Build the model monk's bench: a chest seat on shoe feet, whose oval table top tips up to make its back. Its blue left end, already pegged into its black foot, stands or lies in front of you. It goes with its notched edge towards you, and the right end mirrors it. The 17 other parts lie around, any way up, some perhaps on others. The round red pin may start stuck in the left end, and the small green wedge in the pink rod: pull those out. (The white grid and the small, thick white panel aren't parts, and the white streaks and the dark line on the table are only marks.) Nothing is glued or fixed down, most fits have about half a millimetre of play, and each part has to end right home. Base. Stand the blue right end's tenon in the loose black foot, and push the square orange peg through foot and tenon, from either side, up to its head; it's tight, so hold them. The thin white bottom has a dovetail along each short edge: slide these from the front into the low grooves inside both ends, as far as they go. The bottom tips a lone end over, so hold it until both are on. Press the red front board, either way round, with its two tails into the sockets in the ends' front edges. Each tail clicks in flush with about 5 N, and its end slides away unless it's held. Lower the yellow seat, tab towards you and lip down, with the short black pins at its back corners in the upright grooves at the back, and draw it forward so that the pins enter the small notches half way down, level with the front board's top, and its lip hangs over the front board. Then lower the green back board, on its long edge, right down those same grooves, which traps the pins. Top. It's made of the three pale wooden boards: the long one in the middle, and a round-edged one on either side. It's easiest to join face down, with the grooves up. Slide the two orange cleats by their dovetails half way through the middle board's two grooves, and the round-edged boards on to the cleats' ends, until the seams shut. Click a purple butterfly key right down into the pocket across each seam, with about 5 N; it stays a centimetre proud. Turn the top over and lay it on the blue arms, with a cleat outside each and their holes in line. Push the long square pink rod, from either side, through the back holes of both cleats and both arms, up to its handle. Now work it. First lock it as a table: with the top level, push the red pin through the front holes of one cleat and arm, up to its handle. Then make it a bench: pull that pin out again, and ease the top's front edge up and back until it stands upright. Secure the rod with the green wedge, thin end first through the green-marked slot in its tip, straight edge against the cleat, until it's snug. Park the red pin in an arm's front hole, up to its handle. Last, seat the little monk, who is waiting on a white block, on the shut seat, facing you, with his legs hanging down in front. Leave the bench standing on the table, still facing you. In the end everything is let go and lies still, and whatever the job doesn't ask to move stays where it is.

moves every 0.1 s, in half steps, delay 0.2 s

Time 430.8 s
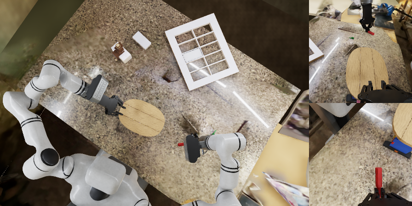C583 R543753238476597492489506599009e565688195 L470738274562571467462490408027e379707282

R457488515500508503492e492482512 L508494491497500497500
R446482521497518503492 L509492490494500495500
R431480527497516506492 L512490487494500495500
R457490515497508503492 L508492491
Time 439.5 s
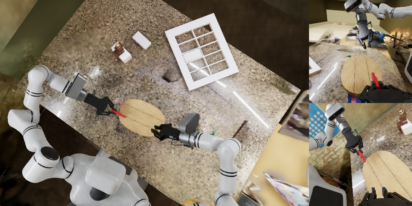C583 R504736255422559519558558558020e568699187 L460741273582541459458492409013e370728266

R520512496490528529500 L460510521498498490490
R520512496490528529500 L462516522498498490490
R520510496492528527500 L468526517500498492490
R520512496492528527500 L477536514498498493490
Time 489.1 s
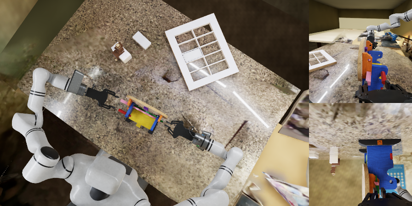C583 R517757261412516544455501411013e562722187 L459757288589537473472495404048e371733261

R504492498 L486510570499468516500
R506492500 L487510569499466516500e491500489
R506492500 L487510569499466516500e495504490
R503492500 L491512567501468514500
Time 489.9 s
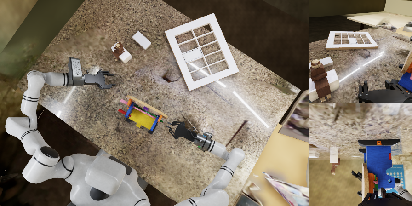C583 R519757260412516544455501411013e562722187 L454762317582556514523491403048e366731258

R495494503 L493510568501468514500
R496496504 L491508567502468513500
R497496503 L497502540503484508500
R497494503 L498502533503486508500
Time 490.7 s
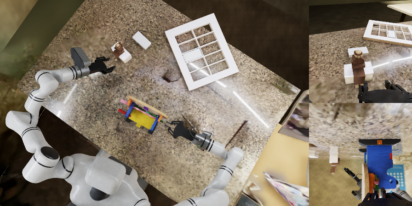C583 R518757261412516544456501410013e562722187 L450767339561567542560496420048e368728263

R500494503 L498504520500490503500
R500494503 L497504521500490503500
R499494504 L499504516500492503500
R499494504 L501502514500494503500
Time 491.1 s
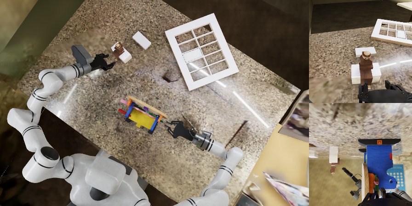C583 R517757261412516544456501410013e562722187 L449767343556569547566498425048e370728266

R499496501 L501502511500494503500
R499496501 L499504513500494503500
R497496503 L501504511500494503500
R499496501 L502502507
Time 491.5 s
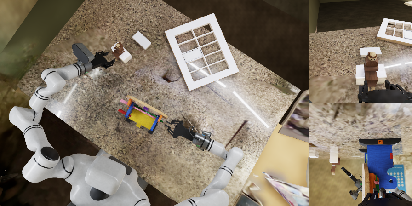C583 R517756261412516544455501411013e562722187 L449768347552570550570499428048e372728267

R499496501
R497496500
R497496500
R499496501
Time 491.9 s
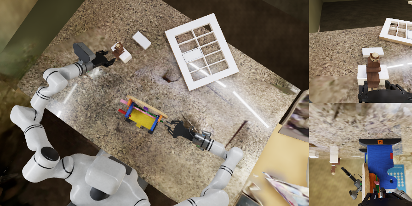C583 R517756261412516544455501411013e562722187 L449768348550570551571500430048e373728268

R501496501
R501496501
R499496501
R497496500
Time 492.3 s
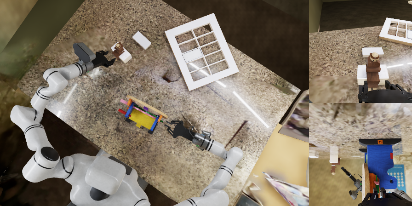C583 R517756261412516544455501411013e562722187 L449768348550570551571500430048e373728268

R497496500
R499496501
R500496500
R500496500
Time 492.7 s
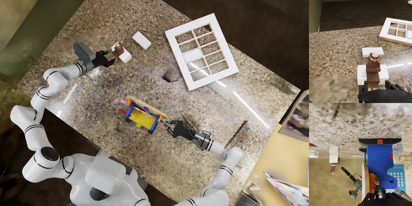C583 R517756261412515544455501410013e562722187 L449768348550570551571500430048e373728268

R499496501
R500496500
R500496500
R500496500
R500496500
R500496500
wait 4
L500504503
L503510505499502501500
L506508505
L510506507
L509508508501502499500
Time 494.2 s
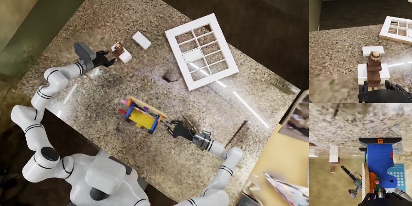C583 R517756261412515544455501411013e562722187 L449770348550571550571500430048e374728268

L506508505
L506508505500502500500
L507508507
L507506507
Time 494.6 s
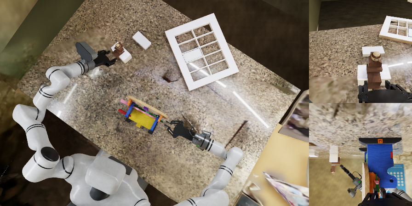C583 R517756261412515544455501411013e562722187 L450771349550571550570500429048e375729269

L509506505
L509508508
L507506507
L507506507
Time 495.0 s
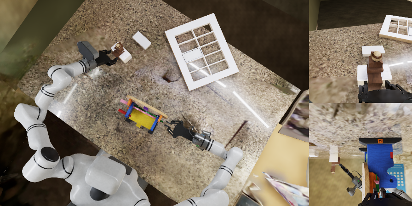C583 R517756261412515544455501411013e562722187 L451773351550571549570500429048e376729270

L507508507
L507506507
L507506507
L509508508
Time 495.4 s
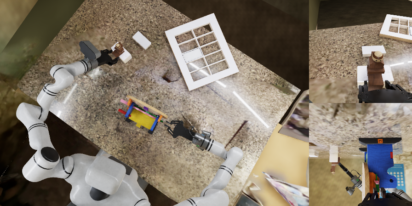C583 R517756261412515544455501411013e562722187 L452775352550571549570500428048e378729270

L507508507
L504502504
hold
hold
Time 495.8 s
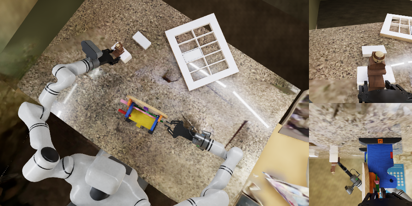C583 R517756261412515544455501411013e562722187 L454776353550571549570500428048e379730271

hold
L500498500500502500460
L500498500500502500460
L499498501500500500465
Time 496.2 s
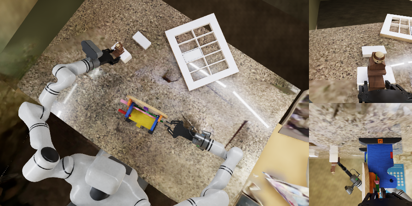C583 R517756261412515544455501411013e562722187 L454776353551571549570500428042e379730271

L499498501500500500465
L499498501501500499465
hold
hold
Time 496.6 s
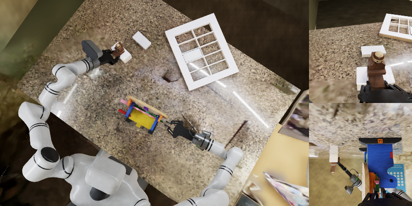C583 R517756261412515544455501411013e562722187 L454776353551571549569500428036e379730271

hold
hold
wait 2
R522458506502496489535 L494476495
R544418510506492478535 L488452487
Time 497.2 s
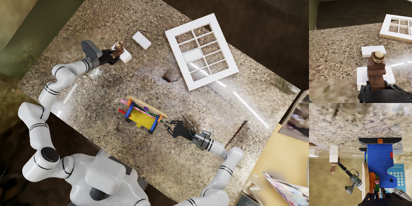C583 R517756261412515544455501411013e562720187 L454776353551570549569500428036e379730271

R542410519510492474523 L488450487503504505490
R530426521506494476506 L492464485506508511490
R522434520506494478500 L496468483506510511490
R515456513505496486500 L498478490505506507490
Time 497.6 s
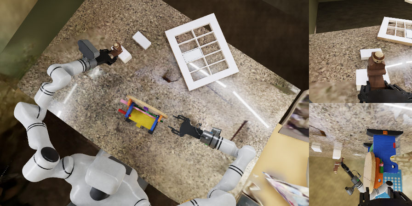C583 R524742264412525541460509409047e565710189 L453769350551571549568502427036e377727271

R500462524505496483500 L502482486505510510490
R491456537506494476500 L509482475508516515490
R488446546510492474500 L514480472511518515490
R479468551507494474500 L515484471511516515490
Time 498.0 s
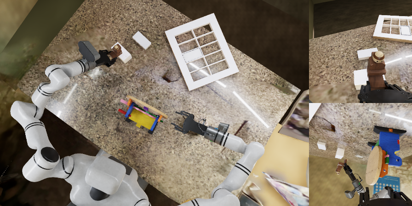C583 R525733268415535539465517408048e566700193 L453765347550572548562509422036e375724273

R465484557507494474500 L517488469509516516490
R459490558509492475500 L518490468509518516490
R456502555509494475500 L518490471511518515490
R454516555507494477500 L518492471511516515490
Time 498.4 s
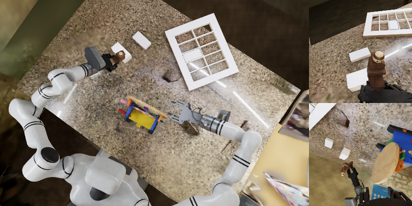C583 R520726278421548537473527408048e563691201 L456762340548574547551520416036e375721274

R452520554507494480500e474494541 L520492469511516515490e504476514
R465512536505496486500 L512494481508512509490e501480511
R464516532505496486500 L510492482508512509490
R458526541505496483500 L516496474508514512490
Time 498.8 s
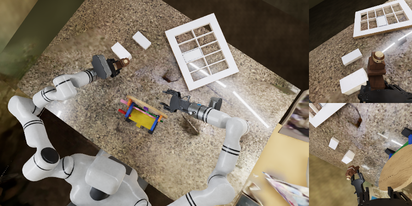C583 R512729289427558537481535408048e558688208 L460761333546576546538530413036e377718277

R447530544506494481500 L522496466509516514490
R462520530505494488500 L514494481508510509490
R462522528505496488500 L514494481508512509490
R458534535506496484500 L516496474508514512490
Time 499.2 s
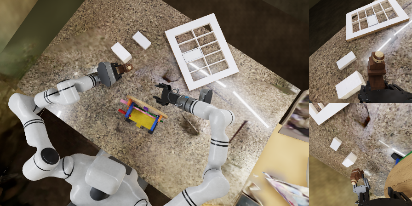C583 R504733296433564538487540409048e554687213 L464761328545577545527537411036e378716279

R445534534508494483500 L520496469509516514490
R462524525505496486500 L514494481508510509490
R467518519505496488500 L511496485506508508490
R471520520504498490500 L509498484506510508490
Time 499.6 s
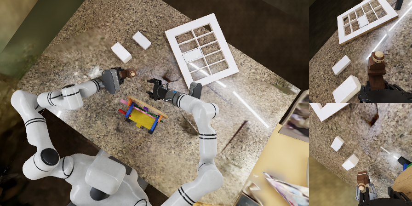C583 R496739302439569539494544411048e550687218 L467760322543578545516543411036e382714281

R470520516504496493500 L512498484505510507490
R475516513504498493500 L508498488504506504490
R482514511503498494500 L507498490504504504490
R484510509503498494500 L504500493502504504490
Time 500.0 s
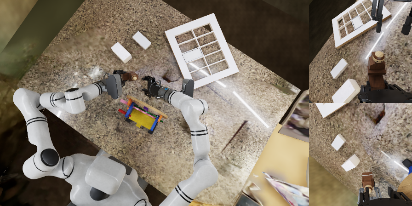C583 R491743306443572540498547412048e546686221 L469760319542579545508546412036e384712283

R488510511 L505498494502504504490
R486508506501498496500 L504498496
R489508506501498496500 L504498496503504503490
R489508509503498497500 L504500496503504503490
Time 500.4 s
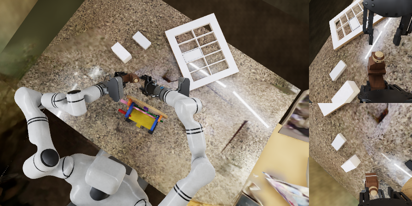C583 R488745307445573540500548412048e544686222 L470760317541579545505547412036e386712283

R492506509503500497500
R496504504
hold
hold
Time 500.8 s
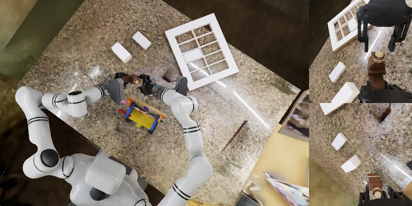C583 R487746309446574541501549413048e543687224 L470760316541579545503548412036e386712284

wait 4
R496504502
R493508505
R493508505
R493508505
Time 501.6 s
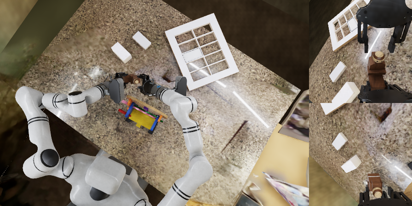C583 R486747309447574541502549413048e542687224 L470760317541579545503549413036e387711284

R493510505499498499500
R493510505
R492508503
R492510503
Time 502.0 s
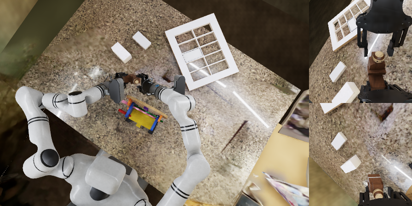C583 R485748310447574540502549413048e541687225 L470760317541579545503549413036e387711284

R495508503
R493510505
R492510506
R493510505
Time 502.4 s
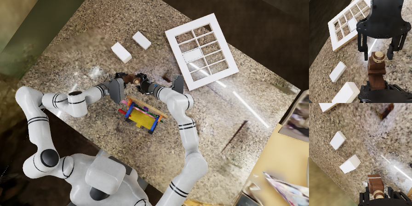C583 R484750311447575540502548412048e539688226 L470760317541579545503549413036e387711284

R493510505
R495510506
R493510505
R493510505
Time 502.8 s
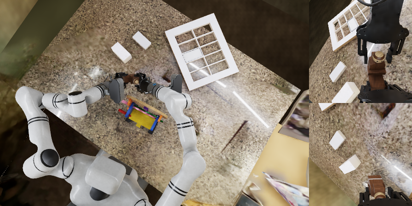C583 R482752312447575540502548412048e538689227 L470760317541579545503549413036e387711284

R493510505
R495508506
R497506503
hold
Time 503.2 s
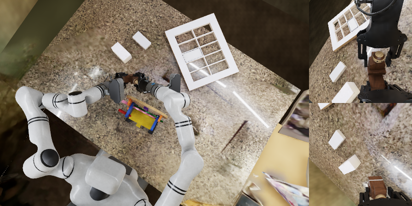C583 R481753313447575540502548413048e536690228 L470760317541579545503549413036e387711284

hold
hold
hold
R500500500501500499460
R500500500501500499460
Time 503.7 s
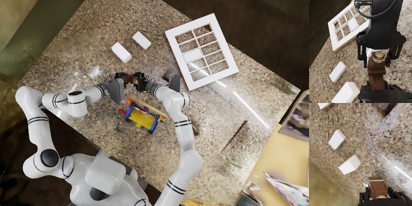C583 R481754313447575540502548413048e536691228 L470760317541579545503549413036e387711284

R500498500500500500465
R500500500500500500466
R500500500500500500466
hold
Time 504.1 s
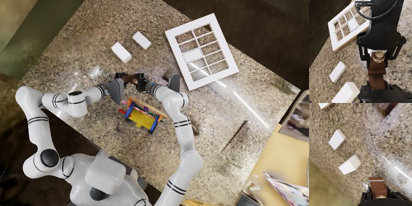C583 R481754313447575540503549413035e536691228 L470760317541579545503549413036e387711284

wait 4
L500500500501500501514
L500500500501500501513
L500500500500500500510
hold
hold
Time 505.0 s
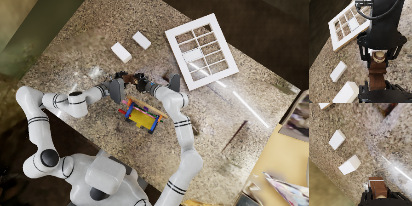C583 R481754313447575540503549413035e536691228 L470760317541579546503549413046e387711284

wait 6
R513512509 L491482489
R526524516500498500490 L482464478
R536496505501494496490 L484470485
R535460488503490494490 L491486498
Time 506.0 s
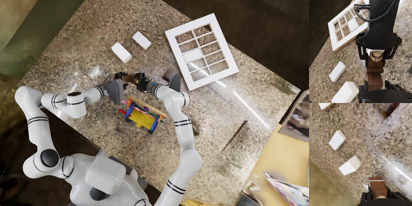C583 R483755314447575540504549413035e535691228 L469758315541579545503548412047e386711284

R537436485505490494490 L496494499500502503500
R531460493504496496490 L497494500
R522456490503494497490 L496494502
R520444480501490496490 L494494500499500501500
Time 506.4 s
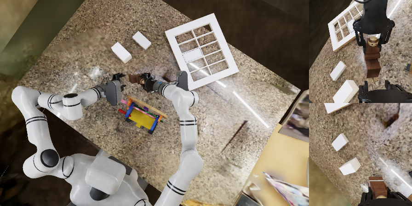C583 R489749312447576538511550414035e536688228 L468755313541580544502548412047e385708284

R527428481504492496490 L494494497
R516452488503496497490 L496496502
R511454485503496497490 L497496500
R506444473501492496490 L496496499499500501500
